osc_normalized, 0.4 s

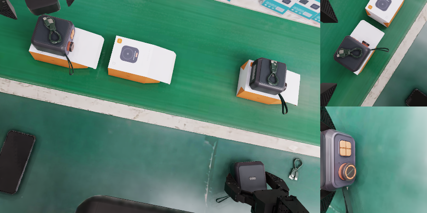R 219 -331 11, 49 11 -87, -23 97 0, 104. L 468 266 211, 0 0 -100, -52 85 0, 108. Camera 159 35 845, 23 -10 -97, 19 -97 15

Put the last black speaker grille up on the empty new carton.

[-0.002, -0.002, 0.030, 0.000, 0.000, 0.000, -0.38, 0.000, 0.000, 0.000, 0.000, 0.000, 0.000, -0.99]
